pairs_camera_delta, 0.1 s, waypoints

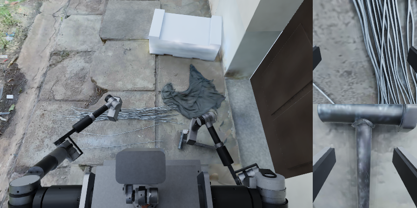R 219 226 1343, -7 45 89, 23 -86 45, 46. L -279 82 1468, 3 39 92, 24 -90 38, 71. Camera 1412, -2 -47 -88

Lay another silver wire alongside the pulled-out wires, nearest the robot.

R: position x=+1 y=+1 z=+3 rotation rx=-0.5 ry=+1.0 rz=-0.3 grip=+1 | L: position x=+7 y=-10 z=+27 rotation rx=-0.1 ry=+0.3 rz=-0.1 grip=+1
